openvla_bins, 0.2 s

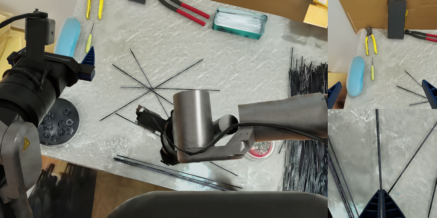R 33 92 803, -9 21 97, 46 -86 22, 2. L -205 -131 653, 14 -65 74, 98 18 -3, 101. Camera 860, 1 -26 -96

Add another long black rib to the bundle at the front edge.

132 163 130 127 121 97 0 128 128 128 128 128 128 255
